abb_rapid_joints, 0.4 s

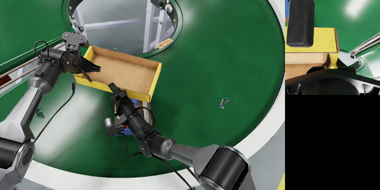R joints 48 109 -54 20 -50 -101, 380 55 170, 83 56 -5, -4 -3 -100, 72. L joints -16 112 -101 1 51 -1, 493 171 167, 53 -12 -84, 24 97 1, 8. Camera -2 2 850, 48 -6 -88, -2 -100 5
T_ROB_R: MoveAbsJ [47.7,109.3,-53.6,19.9,-50.0,-101.3], vmax, fine, tool0;
T_ROB_R: g_MoveTo 71.8;
T_ROB_L: MoveAbsJ [-16.1,112.2,-100.6,0.6,51.1,-1.0], vmax, fine, tool0;
T_ROB_L: g_MoveTo 8.5;

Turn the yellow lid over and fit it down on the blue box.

T_ROB_R: MoveAbsJ [47.0,110.9,-56.7,19.3,-49.7,-102.0], vmax, fine, tool0;
T_ROB_R: g_MoveTo 72.3;
T_ROB_L: MoveAbsJ [-16.0,112.1,-100.7,0.7,51.0,-1.3], vmax, fine, tool0;
T_ROB_L: g_MoveTo 0.0;
